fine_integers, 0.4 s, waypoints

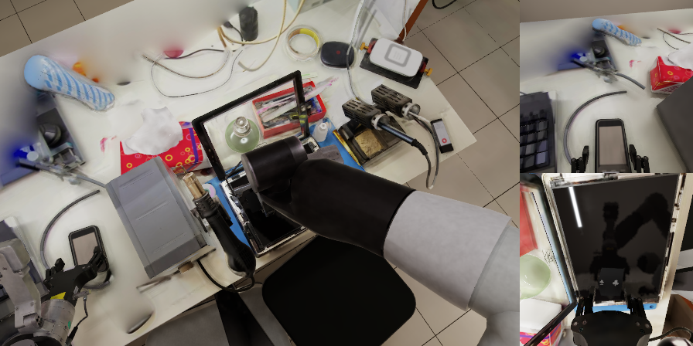R 434 -264 47, 0 3 -100, -100 -6 0, 52. L 428 132 46, 64 -1 -77, -1 -100 1, 69. Camera 325 -200 756, 22 -11 -97, -32 -95 3
43421,-26396,4728,-22679,21406,333,5197,42800,13163,4645,29458,-51,10614,6940

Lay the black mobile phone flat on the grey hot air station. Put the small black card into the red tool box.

43375,-26119,2918,-23132,21009,197,5075,43175,12396,2910,29608,497,10754,6940
